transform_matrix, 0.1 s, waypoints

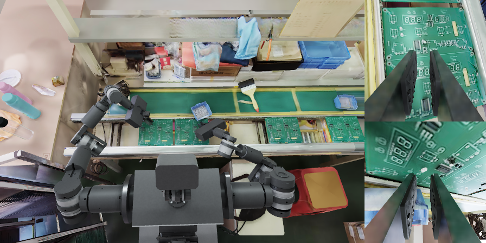R 411 -143 142, 52 36 -78, -52 86 5, 12. L 417 150 180, -23 -54 -81, -97 16 17, 11. Camera -28 -3 1302, 37 -3 -93, -2 -100 2
right matrix: -0.682 -0.516 0.519 0.411 -0.374 0.855 0.359 -0.143 -0.629 0.051 -0.776 0.142; gripper: 0.012
left matrix: -0.034 -0.973 -0.229 0.417 -0.829 0.155 -0.537 0.150 0.558 0.171 -0.812 0.180; gripper: 0.011

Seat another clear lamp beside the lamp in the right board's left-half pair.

right matrix: -0.441 -0.703 0.558 0.409 -0.719 0.648 0.249 -0.141 -0.537 -0.291 -0.792 0.143
left matrix: -0.235 -0.943 -0.237 0.414 -0.745 0.332 -0.579 0.157 0.624 0.041 -0.780 0.178; gripper: 0.010
